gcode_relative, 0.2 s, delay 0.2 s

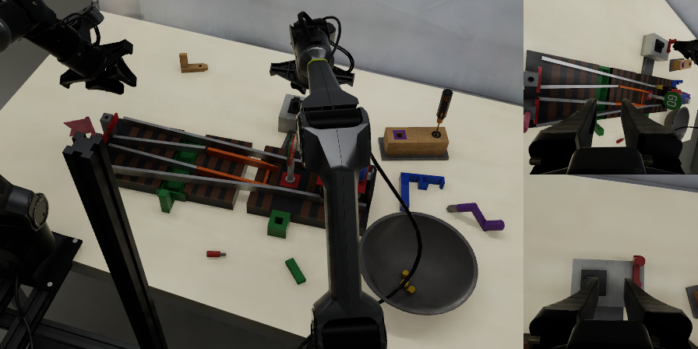R 516 -48 112, 41 7 -91, 18 -98 1, 28. L 292 247 207, 40 -43 -81, 28 -78 56, 28. Camera -360 -317 960, 57 25 -78, 40 -92 0

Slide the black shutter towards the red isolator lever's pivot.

T1 G91 G1 X1.0 Y7.7 Z-8.9 A0.1 B-0.2 C0.1 S27.8
T2 G91 G1 X0.0 Y0.0 Z0.0 A0.0 B0.0 C0.0 S28.3
